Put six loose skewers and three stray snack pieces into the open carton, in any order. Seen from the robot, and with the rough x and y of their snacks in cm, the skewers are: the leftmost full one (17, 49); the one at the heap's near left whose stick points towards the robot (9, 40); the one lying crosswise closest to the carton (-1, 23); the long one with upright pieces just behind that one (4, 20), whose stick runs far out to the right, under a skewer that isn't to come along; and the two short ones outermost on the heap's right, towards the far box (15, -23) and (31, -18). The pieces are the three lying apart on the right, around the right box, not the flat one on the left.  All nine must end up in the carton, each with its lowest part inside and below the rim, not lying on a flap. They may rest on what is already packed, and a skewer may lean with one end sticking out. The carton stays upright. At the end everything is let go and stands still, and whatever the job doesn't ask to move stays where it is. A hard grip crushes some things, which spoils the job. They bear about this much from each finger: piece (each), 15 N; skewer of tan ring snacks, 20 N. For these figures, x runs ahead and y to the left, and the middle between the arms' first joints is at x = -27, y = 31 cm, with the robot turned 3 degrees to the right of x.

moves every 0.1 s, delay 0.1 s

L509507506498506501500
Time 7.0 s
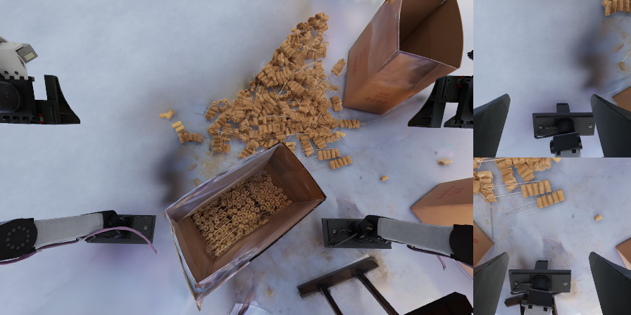C573 R611608307499589545600502499087 L383609309502589545600500496087

L519515512496513502500
L527522518495518503500
L530527519493521503500
L522520514495517503500
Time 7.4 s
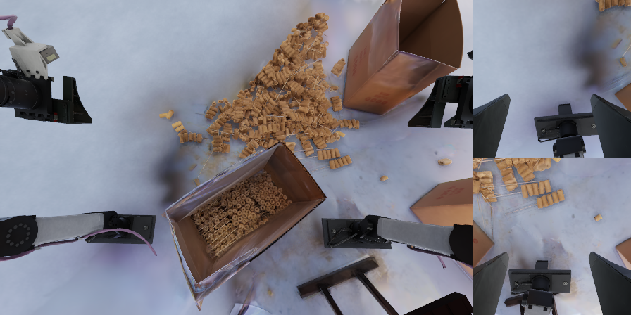C573 R611608307499589545600502499087 L389613313506591541599501484087

L523520514496517503500
L526521515496519503500
L524520513496517503500
L525523513495518503481
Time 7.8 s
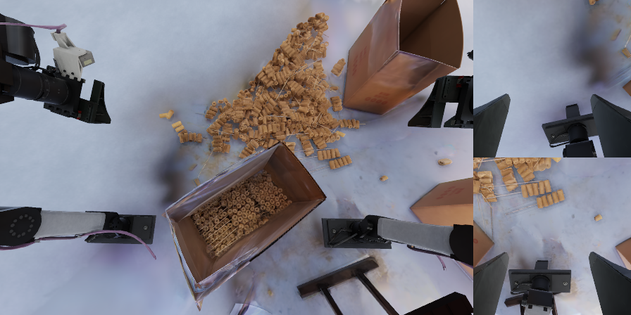C573 R611608307499589545600502499087 L397620318511593535594502466087

L528524514496519503481
L526521512497517503489
L527524511496518503500
L528525512496519503500
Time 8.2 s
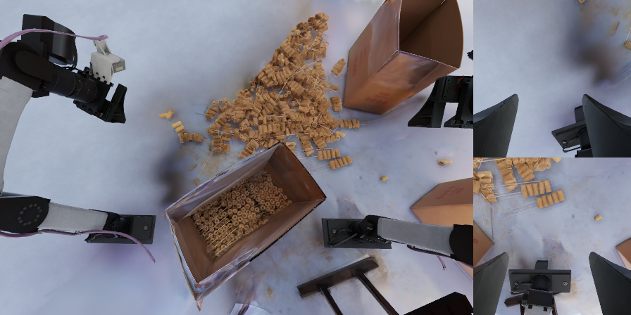C573 R611608307499589545600502499087 L405627322514595529587503450069

L526524511496518503500
L527526511496519503500
L529526512497519503500
L528524510497518502500
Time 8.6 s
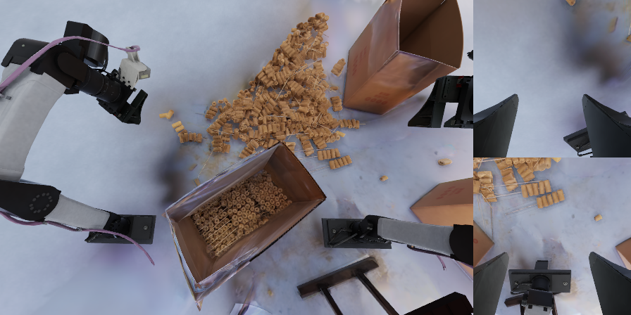C573 R611608307499589545600502499087 L414635326515596523576503435069

L529526510497519502500
L530526511497520502500
L530523510498519502500
L532524511498519501500
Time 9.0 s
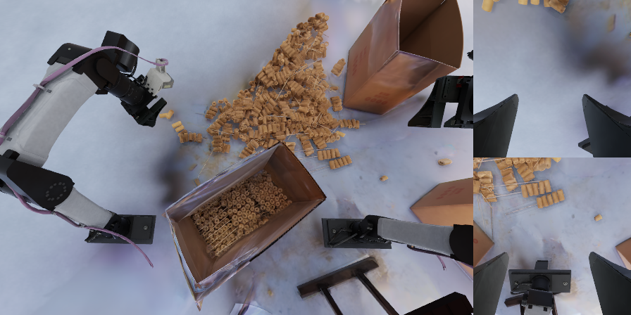C573 R611608307499589545600502499087 L422645328515598514563502422069

L533522514500520500500
L532519514501519500500
L533522512500519500500
L534524512500520500500
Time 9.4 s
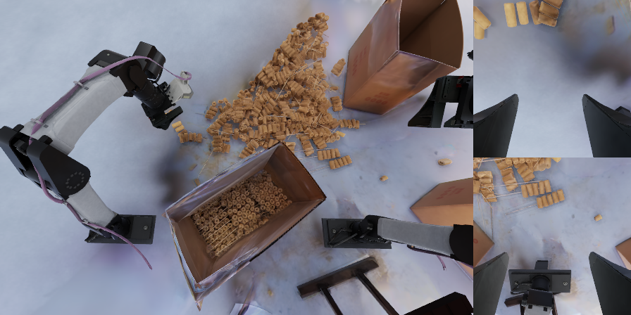C573 R611608307499589545600502499087 L430654331514599508548501412069

L533524512500519500500
L532527511500519500500
L532529511500519499500
L532531510500519499500
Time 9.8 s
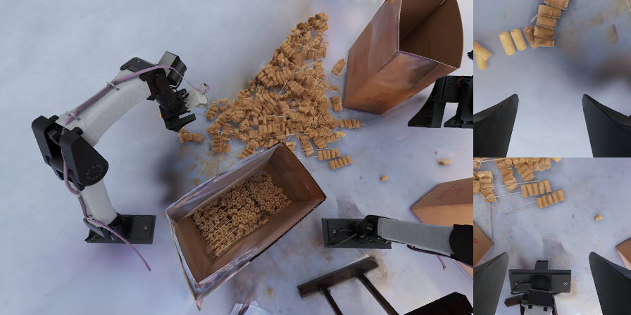C573 R611608307499589545600502499087 L439664334513599504531500405069

L525521507500514499500
L523523506500512499500
L521524507501511498500
L521527507501510498500
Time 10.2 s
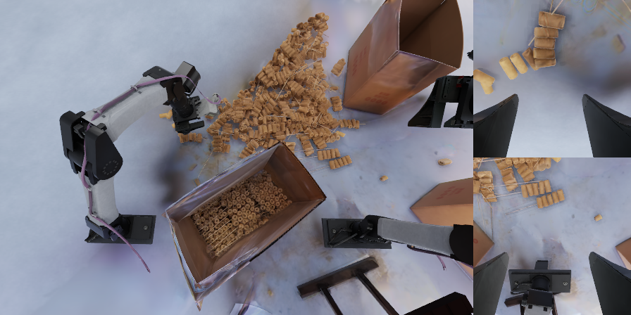C573 R611608307499589545600502499087 L445674335512599501518499402069

L518527503499509499500
L513524500499507499500
L510521499499505499500
L508518497499504499500
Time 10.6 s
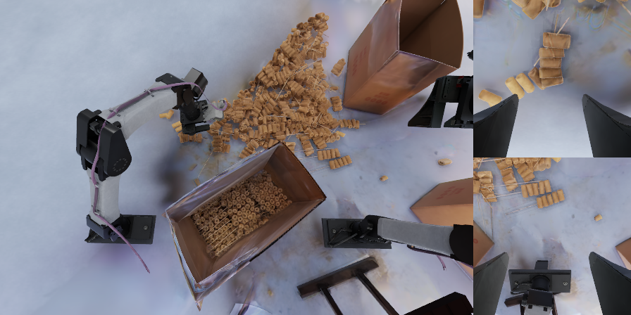C573 R611608307499589545600502499087 L449681337513599502512501401069

L506518494497503500500
L505518493497503500500
L505518494497502500500
L505517494497502499500
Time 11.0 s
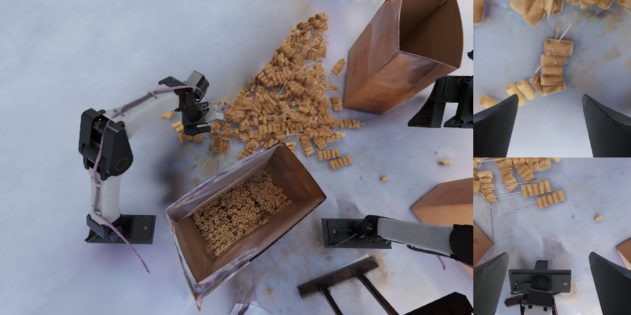C573 R611608307499589545600502499087 L449684338513599502511501401069

L505517494497502499500
L505515494497502500500
L505512494497503500500
L505509494498502499500
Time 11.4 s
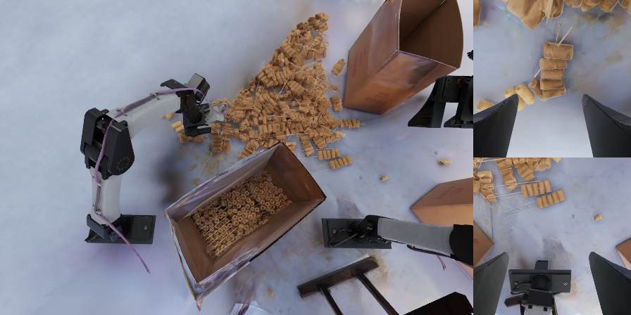C573 R611608307499589545600502499087 L449687337513599502511501401069

L505507495498502499500
L505506495498502499500
L505505495498502499500
L505505496
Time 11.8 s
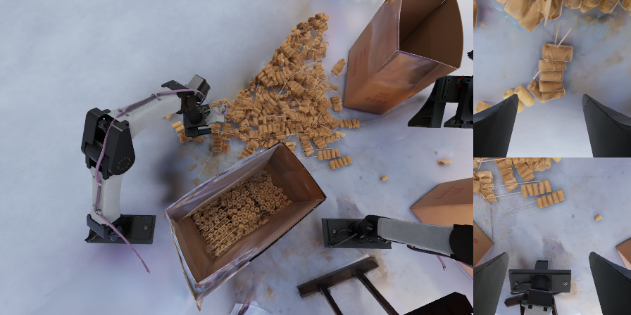C573 R611608307499589545600502499087 L449688337513599502510500401069

L503504496
L501503498
hold
hold
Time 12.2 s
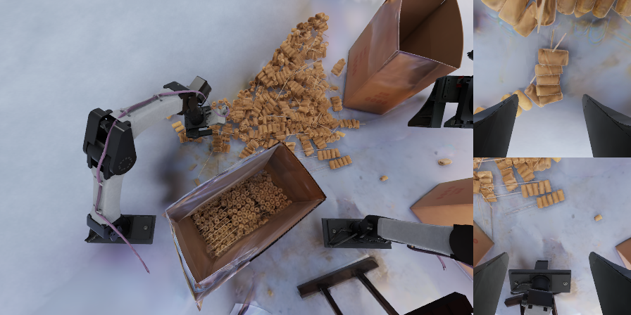C573 R611608307499589545600502499087 L450689336513599500509499400069

hold
L502511498498501501500
L504521497497501502500
L505527497496502503500
L506525500497501502500
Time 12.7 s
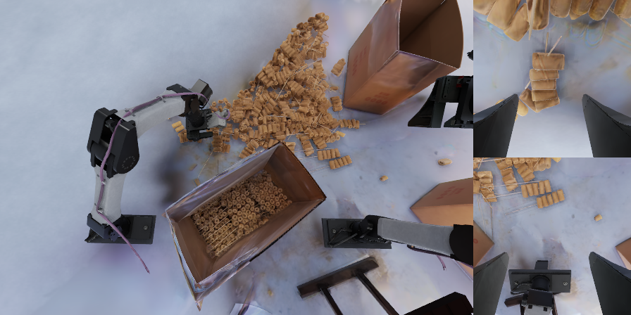C573 R611608307499589545600502499087 L450694334511599496508495400069

L507516506499501501500
L507509509
L507505510502500499500
L507505508
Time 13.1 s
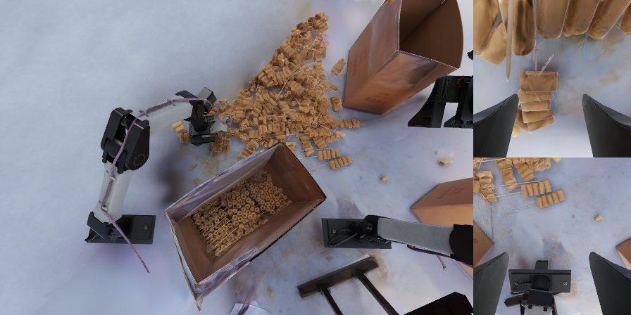C573 R611608307499589545600502499087 L450703333508599491507490401069

L507505509502500499500
L507504508501500500500
L507500509
L506500509
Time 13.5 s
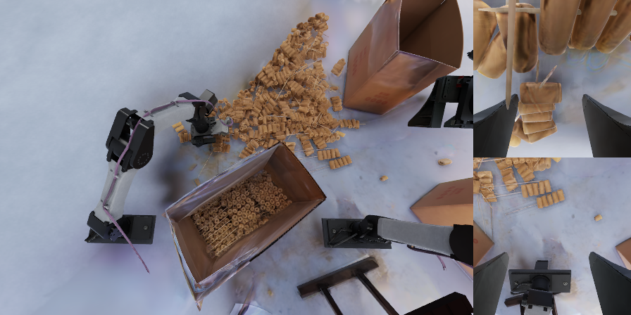C573 R611608307499589545600502499087 L451707333507599490507489401069

L505500507
L505500507
L503500507
L502500508501499500500
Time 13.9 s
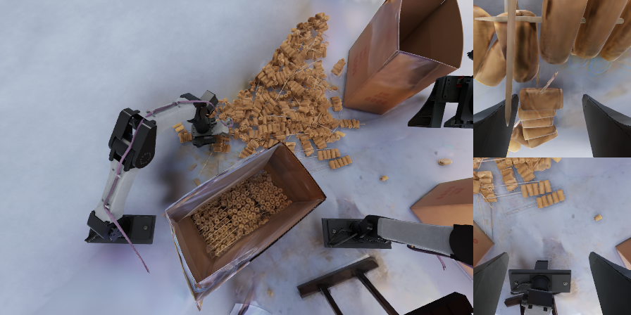C573 R611608307499589545600502499087 L451708333507599489507488401069

L502499508
L502499509
L501499506
L501499506
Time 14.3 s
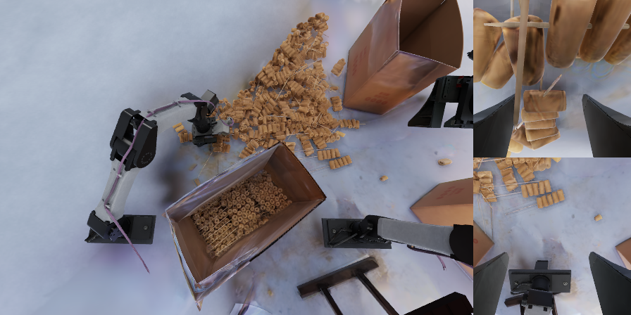C573 R611608307499589545600502499087 L451708334507599489507489401069

L501499506
L501500506
L500499505
L500499504
L500499503
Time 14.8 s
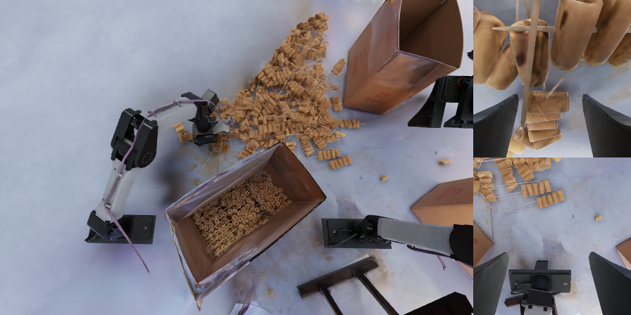C573 R611608307499589545600502499087 L452708335507599490507489401069

hold
hold
hold
L499500501501500500494
L499499501501500500494
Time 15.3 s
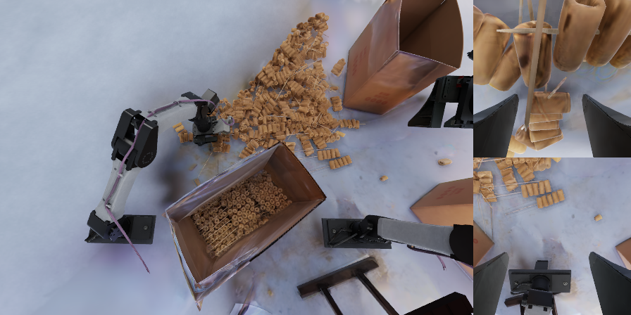C573 R611608307499589545600502499087 L452708335508599490507490401068

L499499499500500500489
L499499499500500500489
L499500499500500500489
L499499499500500500489
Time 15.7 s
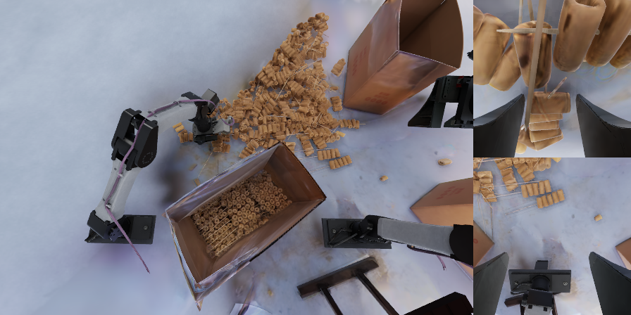C573 R611608307499589545600502499087 L452708335508599490507490401053

L499499499500500500489
L499500499500500500489
L499499499500500500489
L499499499500500500489
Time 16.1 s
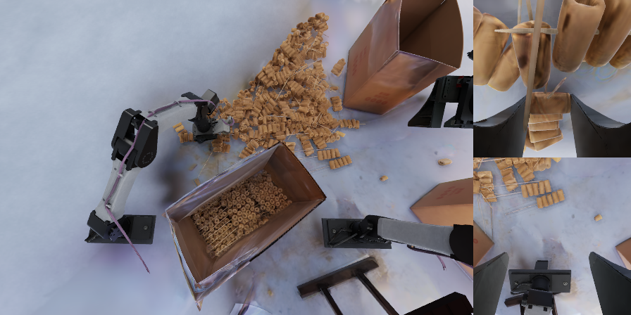C573 R611608307499589545600502499087 L452708335507599490507490401041

L499499499500500500494
L499499499500500500494
L502497499500500500494
L506496499500500500504
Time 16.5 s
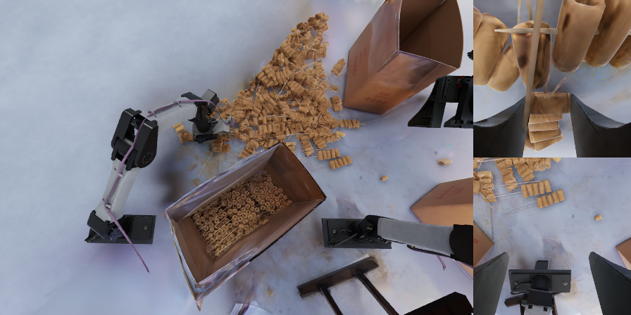C573 R611608307499589545600502499087 L452708335508599490507490401041

L508492500
L511488502
L512478503
L516469506
L519457500503498497500
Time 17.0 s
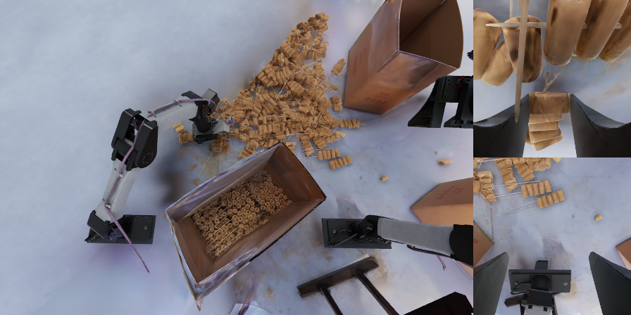C573 R611608307499589545600502499087 L452706333506599488507487401041

L522446494503496495500
L526430488504494493500
L530418485506493491500
L525436490505494491500
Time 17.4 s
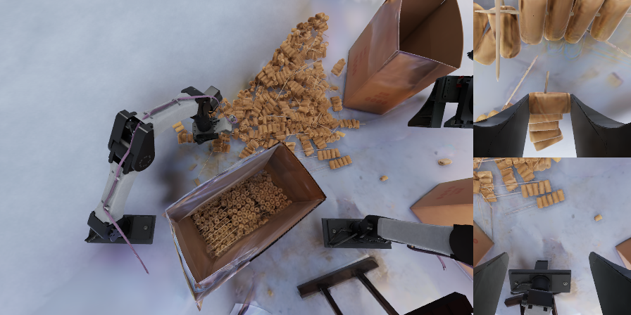C573 R611608307499589545600502499087 L455694329505599486510486402041

L517462494503495493500
L508485497500497496500
L505492497
L504492498
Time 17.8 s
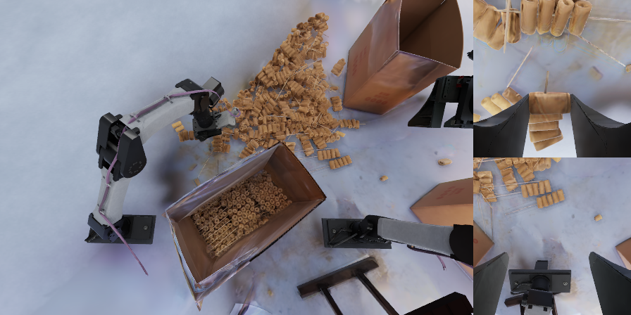C573 R611608307499589545600502499087 L459683328511599491512489401041

L505492498
L505493500
L505493501
L504493502
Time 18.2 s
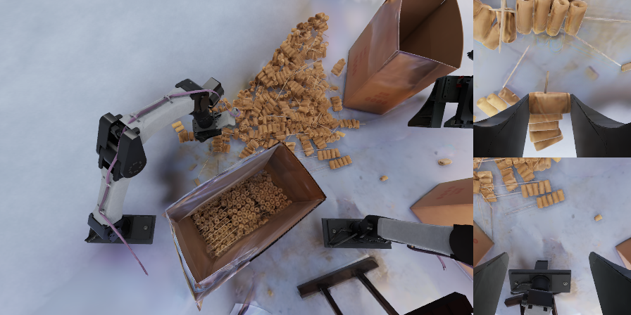C573 R611608307499589545600502499087 L459683327511599489514487402041

L504493503
L504493503
L503495503
L502496502
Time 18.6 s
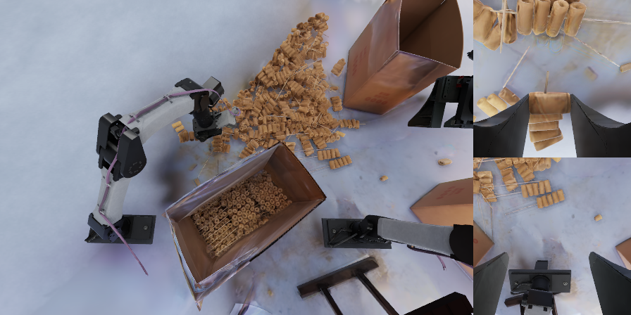C573 R611608307499589545600502499087 L460683327512599489514487402041

L502496501
L501497501
L501498500
hold
